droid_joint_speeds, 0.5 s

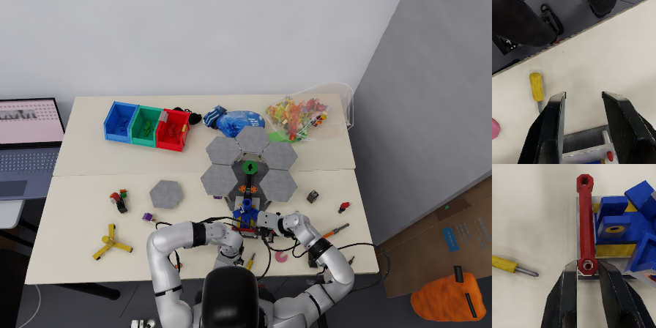R joints -54 -67 48 -6 43 28 54, 279 -77 77, 6 71 -70, 99 -11 -2, 15. L joints -112 37 -98 -11 -6 -33 -69, 182 11 82, -11 2 -99, 40 92 -3, 28. Camera -16 -21 1102, 47 -2 -88, -1 -100 1

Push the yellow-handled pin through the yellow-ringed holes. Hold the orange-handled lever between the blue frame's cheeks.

[0.01, 0.00, 0.02, 0.01, -0.02, -0.01, 0.00, 1.00, 0.00, 0.00, 0.00, 0.00, 0.00, 0.01, 0.00, 0.66]
